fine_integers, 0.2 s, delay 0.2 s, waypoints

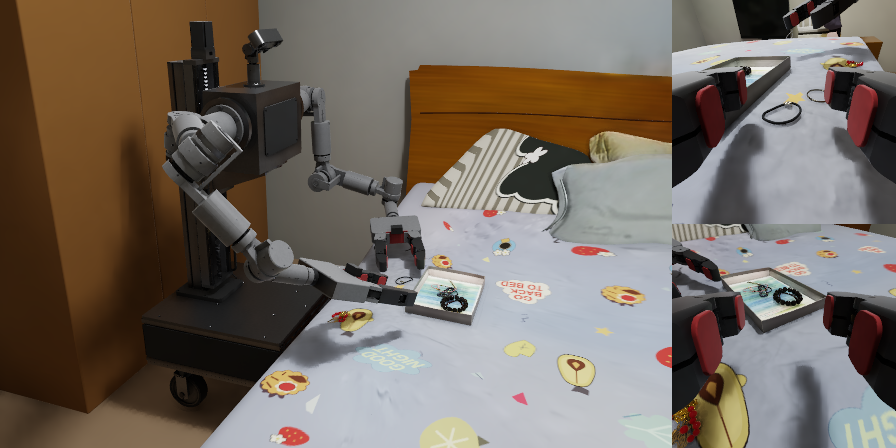R 622 -266 669, 54 75 -38, 81 -59 0, 106. L 560 60 601, 35 -92 -16, -94 -33 -11, 106. Base. Camera 970 -1691 1391, -32 88 -34, 94 34 0
62186,-26580,66875,-20064,-10239,-13498,10578,56049,5958,60130,15639,-12209,14442,10600,0,0,0

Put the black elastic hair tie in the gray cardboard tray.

62204,-26595,66887,-20086,-10254,-13510,10597,54972,5989,59330,15410,-12145,14558,10588,0,0,0
